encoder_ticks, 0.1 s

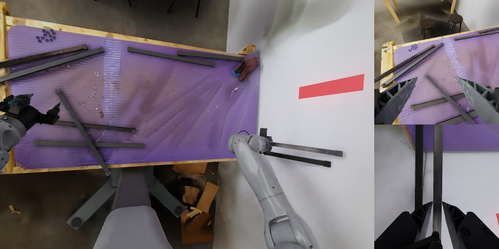R joints -97 -37 60 -77 -92 38 78, 224 -613 258, -3 -89 -46, 100 -3 0, 20. L joints 96 -26 -53 -99 -62 20 11, 367 292 236, 56 -16 -81, -27 -96 1, 83. Camera 308 4 967, -1 -28 -96, 3 -96 28
946,1622,2733,1176,1002,2480,2935,20,3140,1747,1444,921,1343,2277,2175,83

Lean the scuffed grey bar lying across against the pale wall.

945,1623,2734,1173,1001,2481,2937,0,3142,1734,1446,929,1337,2271,2186,83
